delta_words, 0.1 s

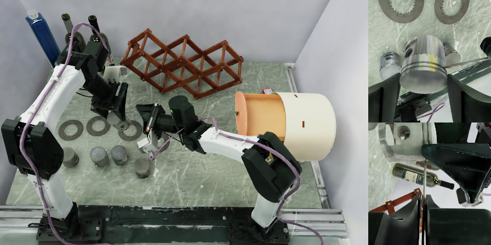R -119 738 495, -92 27 28, -29 -95 -6, 2. L -198 755 483, 34 94 10, 92 -31 -26, 59. Camera 944, 4 85 52, 100 -4 0

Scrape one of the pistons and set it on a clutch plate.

R right 0 tipaway 0 close 2 L right 2 down 6 away 5 tipnear 2 ccw 1 tipright 1 close 41
